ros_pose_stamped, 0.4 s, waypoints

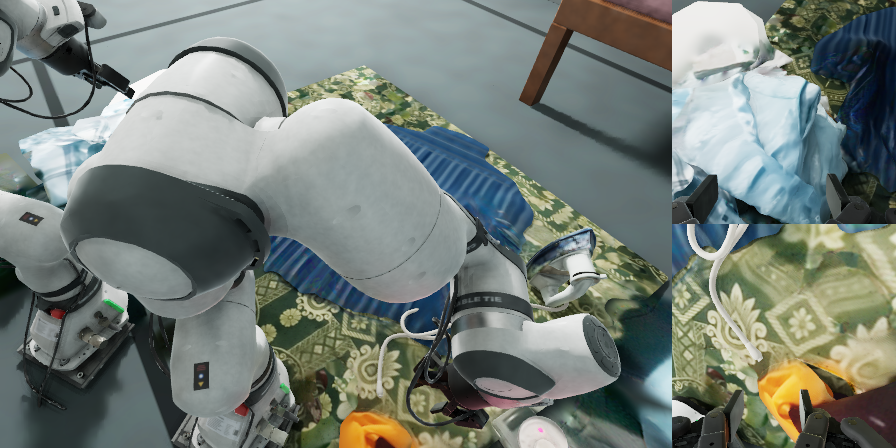R 95 -559 147, -8 37 -92, -42 -85 -31, 51. L 355 284 410, 49 1 -87, -1 -100 -2, 89. Camera -140 -482 881, 57 26 -78, 41 -91 0
right_pose: {position: {x: 0.0947, y: -0.5591, z: 0.1469}, orientation: {x: -0.959, y: 0.203, z: 0.080, w: 0.178}}
right_gripper: {position: 0.0506}
left_pose: {position: {x: 0.3553, y: 0.2841, z: 0.4097}, orientation: {x: -0.967, y: 0.005, z: -0.254, w: 0.007}}
left_gripper: {position: 0.0891}

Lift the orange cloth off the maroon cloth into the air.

right_pose: {position: {x: 0.0198, y: -0.5026, z: 0.1318}, orientation: {x: -0.949, y: 0.229, z: 0.212, w: 0.049}}
right_gripper: {position: 0.0505}
left_gripper: {position: 0.0892}
